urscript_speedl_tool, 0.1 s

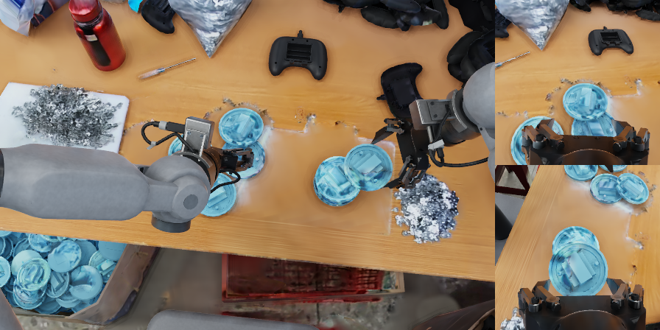R 241 1052 340, -40 92 -6, -17 -1 99, 84. L -40 1073 389, 22 82 53, 96 -8 -27, 87. Camera 1142, 0 95 31, 100 0 0

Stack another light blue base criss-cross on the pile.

speedl(in_tool([0.019, -0.006, 0.014, 0.02, 0.00, -0.04]), a=5) # right
rq_move(31) # right
speedl(in_tool([-0.001, 0.004, 0.011, 0.00, 0.00, 0.00]), a=5) # left
rq_move(0) # left
